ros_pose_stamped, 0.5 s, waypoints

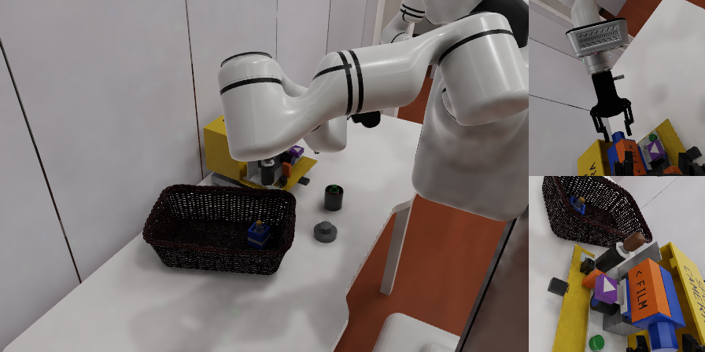R 426 -157 150, 56 63 -54, 70 -2 71, 43. L 313 -22 218, 40 -72 -57, -58 28 -77, 56. Camera -50 783 731, 42 -70 -58, -86 -51 0
right_pose: {position: {x: 0.4264, y: -0.1570, z: 0.1495}, orientation: {x: 0.530, y: 0.698, z: 0.480, w: 0.037}}
right_gripper: {position: 0.0432}
left_pose: {position: {x: 0.3126, y: -0.0224, z: 0.2176}, orientation: {x: -0.377, y: 0.800, z: -0.465, w: 0.030}}
left_gripper: {position: 0.0561}

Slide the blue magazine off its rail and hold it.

right_pose: {position: {x: 0.4328, y: -0.1483, z: 0.1442}, orientation: {x: 0.528, y: 0.699, z: 0.480, w: 0.038}}
right_gripper: {position: 0.0394}
left_pose: {position: {x: 0.3127, y: -0.0223, z: 0.2175}, orientation: {x: -0.377, y: 0.800, z: -0.465, w: 0.031}}
